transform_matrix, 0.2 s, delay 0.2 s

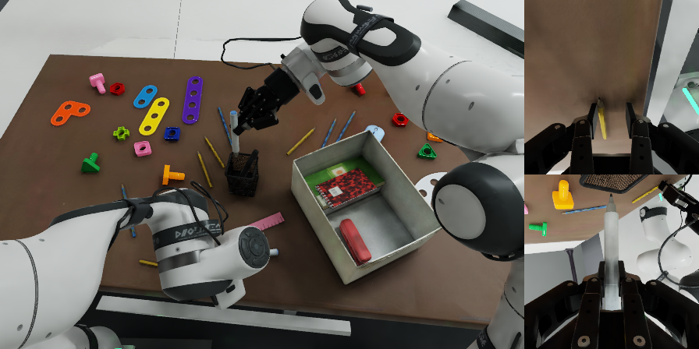R 489 77 211, -54 71 -45, -83 -52 19, 16. L 188 189 14, 4 55 -84, -99 13 4, 36. Camera -8 -38 847, 51 6 -86, 9 -100 -2
right matrix: 0.102 -0.834 -0.543 0.489 -0.481 -0.519 0.707 0.077 -0.871 0.189 -0.454 0.211; gripper: 0.016
left matrix: -0.131 -0.991 0.038 0.188 -0.826 0.130 0.549 0.189 -0.548 0.040 -0.835 0.014; gripper: 0.036

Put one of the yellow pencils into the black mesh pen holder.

right matrix: 0.100 -0.835 -0.542 0.490 -0.482 -0.517 0.708 0.076 -0.871 0.190 -0.454 0.210; gripper: 0.000
left matrix: -0.102 -0.992 0.070 0.202 -0.813 0.123 0.569 0.195 -0.574 0.001 -0.819 0.014
